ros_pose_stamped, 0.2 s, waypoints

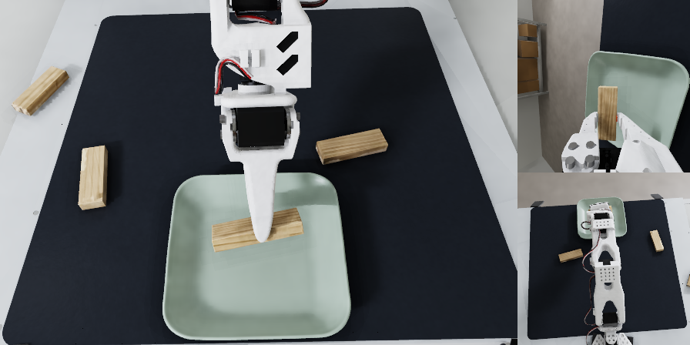R 356 66 61, 63 11 -77, -73 -23 -64, 21. Camera 495 96 327, -55 -12 -83, -17 99 -3
pose: {position: {x: 0.3560, y: 0.0664, z: 0.0608}, orientation: {x: -0.751, y: 0.566, z: -0.232, w: 0.250}}
gripper: {position: 0.0212}

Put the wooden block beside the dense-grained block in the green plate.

pose: {position: {x: 0.3719, y: 0.0751, z: 0.0538}, orientation: {x: -0.728, y: 0.581, z: -0.236, w: 0.278}}
gripper: {position: 0.0105}
